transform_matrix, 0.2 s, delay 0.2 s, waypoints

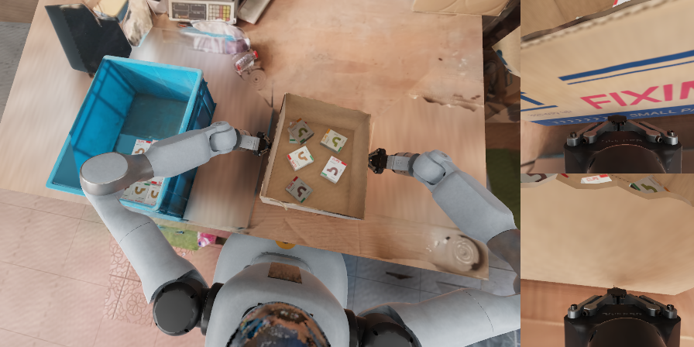R 531 -243 48, 29 51 -81, 94 2 35, 0. L 540 90 48, 27 -54 -80, -93 8 -36, 0. Camera 149 17 1059, 26 11 -96, 16 -98 -7
right matrix: -0.197 0.938 0.286 0.531 0.857 0.023 0.514 -0.243 0.476 0.347 -0.808 0.048; gripper: 0.000
left matrix: -0.259 -0.928 0.269 0.540 -0.839 0.078 -0.539 0.090 0.479 -0.365 -0.798 0.048; gripper: 0.000

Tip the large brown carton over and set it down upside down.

right matrix: -0.296 0.875 0.382 0.553 0.835 0.043 0.548 -0.214 0.463 0.481 -0.744 0.094
left matrix: -0.350 -0.862 0.367 0.559 -0.811 0.082 -0.580 0.074 0.469 -0.500 -0.727 0.094
